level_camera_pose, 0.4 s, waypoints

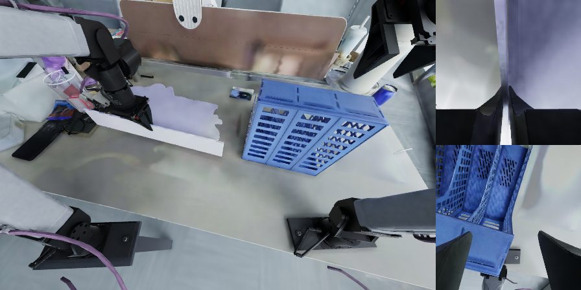R 340 159 304, -3 88 47, 100 0 6, 87. L -220 367 321, -1 100 -1, 27 1 96, 6. Camera 459, 1 82 57, 100 -2 0
R585540326497588547600500506087 L445592330499600499527501596006

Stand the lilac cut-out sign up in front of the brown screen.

L446589333501600509527491596000
